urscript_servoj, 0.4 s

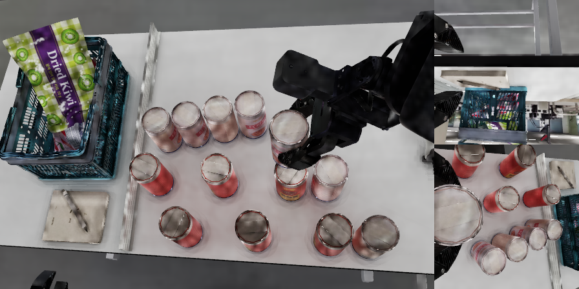R joints 67 -118 -40 -107 -57 14 31, 420 -218 214, 9 52 -85, 98 -19 -1, 64. L joints 43 35 -29 -94 126 -24 -44, 183 289 32, 95 -4 -31, 31 -2 95, 54. Camera 145 -206 866, 38 16 -91, 3 -99 -16
servoj([1.1653, -2.0624, -0.6962, -1.8593, -0.9866, 0.2467, 0.5447]) # right
rq_move(90) # right
servoj([0.7475, 0.6122, -0.5010, -1.6373, 2.1929, -0.4196, -0.7734]) # left
rq_move(116) # left

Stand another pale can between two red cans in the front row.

servoj([1.0926, -1.9336, -0.6235, -2.0358, -0.8814, 0.2905, 0.5351]) # right
rq_move(131) # right
rq_move(114) # left
